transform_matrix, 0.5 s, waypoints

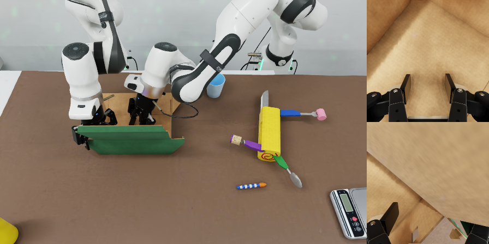R 541 -326 62, 23 1 -97, 69 -71 16, 87. L 448 -217 17, 29 -37 -89, -80 -60 -1, 52. Camera 1064 -33 896, -59 -1 -81, -1 100 0
right matrix: 0.685 0.690 0.234 0.541 0.708 -0.706 0.007 -0.326 0.170 0.161 -0.972 0.062; gripper: 0.087
left matrix: 0.527 -0.800 0.286 0.448 -0.712 -0.600 -0.366 -0.217 0.464 -0.011 -0.886 0.017; gripper: 0.052

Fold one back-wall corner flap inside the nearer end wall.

right matrix: 0.889 0.419 0.184 0.532 0.425 -0.905 0.008 -0.325 0.169 0.071 -0.983 0.072; gripper: 0.068
left matrix: 0.548 -0.796 0.257 0.443 -0.721 -0.606 -0.337 -0.212 0.424 0.000 -0.906 -0.012; gripper: 0.053
